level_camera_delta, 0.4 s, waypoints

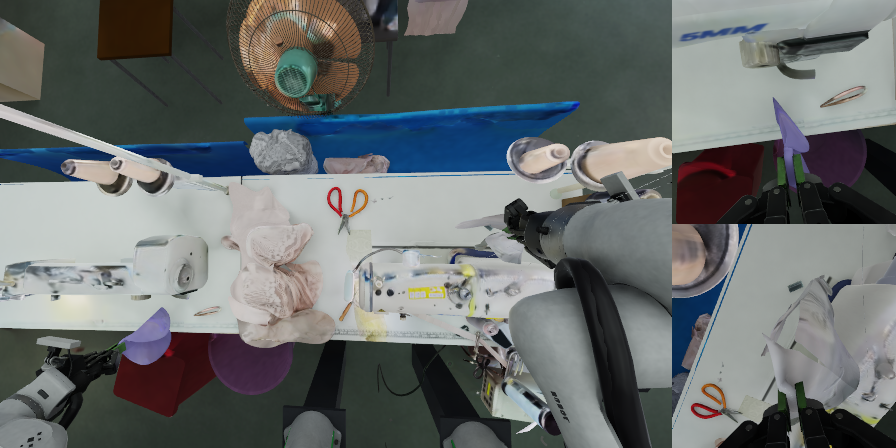R 294 569 12, 5 100 7, 56 3 -83, 10. L -660 690 -299, 0 98 22, 100 0 1, 9. Camera 902, -10 99 5, 100 10 0

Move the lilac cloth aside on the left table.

R387506582509517510491 L363516517501502500491
